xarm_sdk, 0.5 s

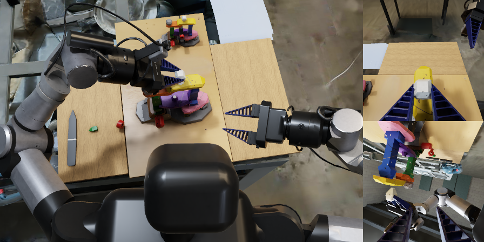R 282 -140 224, 25 89 -37, -96 17 -24, 40. L 408 -15 252, 13 -86 -50, -99 -15 -1, 27. Camera -9 -1 1063, 33 -2 -94, -2 -100 1
right.set_servo_cartesian([282.1, -140.1, 223.8, -147.0, 63.8, -70.0])
right.set_gripper_position(331)
left.set_servo_cartesian([407.8, -14.8, 251.7, -179.2, -60.0, -82.3])
left.set_gripper_position(220)

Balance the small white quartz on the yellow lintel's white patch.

right.set_gripper_position(342)
left.set_servo_cartesian([407.6, -15.6, 241.8, -179.7, -59.6, -82.0])
left.set_gripper_position(139)
